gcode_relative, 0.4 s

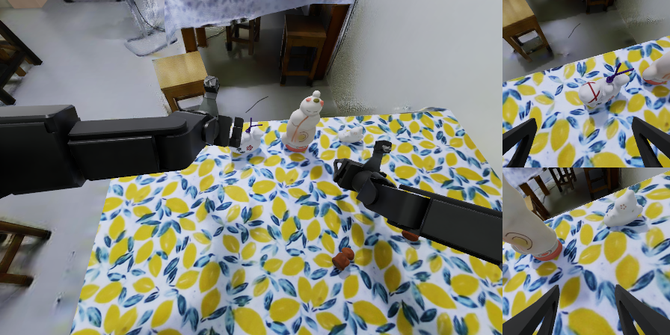R 538 -237 88, 82 8 -57, -11 -95 -29, 57. L 590 109 180, 65 -17 -74, -22 -97 3, 96. Base. Camera 217 26 622, 50 0 -86, 1 -100 0

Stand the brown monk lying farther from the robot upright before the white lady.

T1 G91 G1 X-14.5 Y-19.8 Z-1.0 A1.7 B8.1 C-1.3 S58.0
T2 G91 G1 X-10.8 Y42.5 Z-5.7 A0.1 B0.0 C0.5 S96.9
